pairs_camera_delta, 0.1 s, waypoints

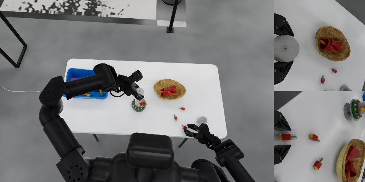R 346 258 1295, -48 -17 86, 76 -58 30, 33. L 20 12 1185, 44 22 87, 36 84 -40, 56. Camera 1298, 1 -44 -90

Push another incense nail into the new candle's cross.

R: position x=-4 y=+0 z=+7 rotation rx=-0.1 ry=-0.1 rz=+0.1 grip=+1 | L: position x=+0 y=+2 z=+1 rotation rx=-0.1 ry=-0.1 rz=+0.1 grip=-13
